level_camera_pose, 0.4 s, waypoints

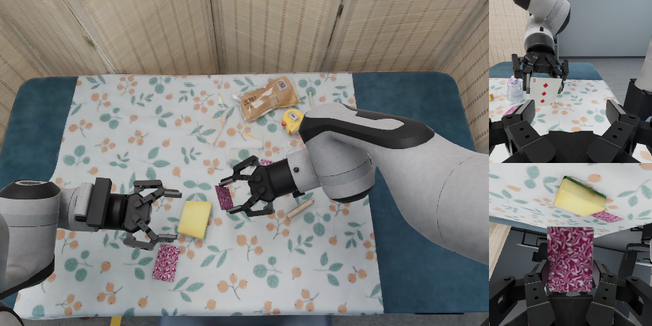R -44 710 214, -91 35 -21, 28 17 -94, 53. L -155 683 163, 98 20 -3, -2 -2 -100, 85. Camera 863, -1 92 38, 100 1 0
R489678304409535479528517406053 L461671291598520497498498400085

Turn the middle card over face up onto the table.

R491669295400507496504505400040 L472677294600500498498500400085
